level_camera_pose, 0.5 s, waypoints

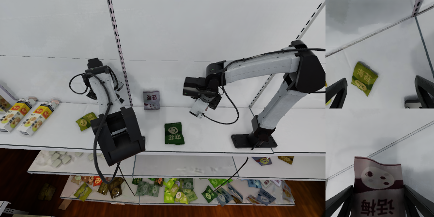R 216 496 509, 18 80 57, -85 -16 50, 75. L -257 500 481, -24 90 37, 88 36 -32, 98. Camera 617, 1 74 67, 100 -2 0
R554624377518580557415484550075 L436625370476590537588536468098

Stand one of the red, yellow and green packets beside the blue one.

R528633380512578562401512504072 L409638364478598498571515431098
